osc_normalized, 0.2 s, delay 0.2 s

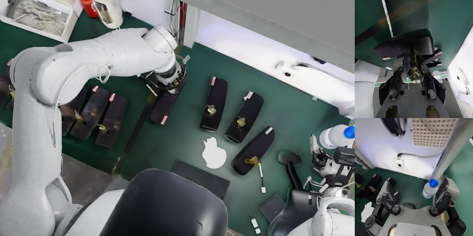R 458 -347 270, 94 24 -25, 25 -97 -1, 120. L 454 128 114, -3 -25 -97, 92 -38 7, 15. Camera 187 2 1227, 15 7 -99, 41 -91 0

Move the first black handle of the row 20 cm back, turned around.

[0.000, 0.000, 0.000, 0.000, 0.000, 0.000, -1.00, 0.011, -0.005, -0.034, 0.003, 0.003, 0.035, 1.00]
